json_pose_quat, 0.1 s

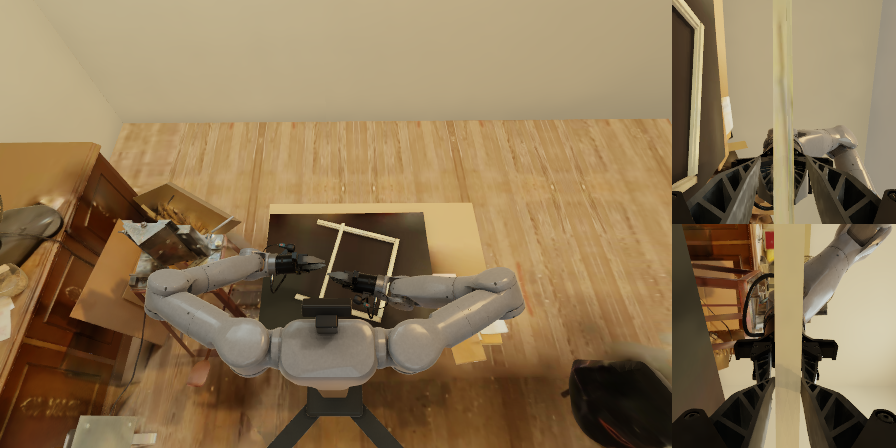R 271 3 251, 26 97 0, 1 0 100, 17. L 309 31 251, -1 -100 0, 1 0 100, 33. Camera -155 -25 1392, 48 1 -88, 0 -100 -1
{"right": {"position": [0.271, 0.003, 0.251], "rotation": [0.088, 0.095, 0.700, 0.702], "gripper": 0.017}, "left": {"position": [0.309, 0.031, 0.251], "rotation": [0.709, 0.706, 0.001, -0.007], "gripper": 0.033}}

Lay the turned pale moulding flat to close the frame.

{"right": {"rotation": [0.089, 0.095, 0.699, 0.703], "gripper": 0.000}, "left": {"position": [0.309, 0.028, 0.252], "rotation": [0.710, 0.704, 0.002, -0.008]}}
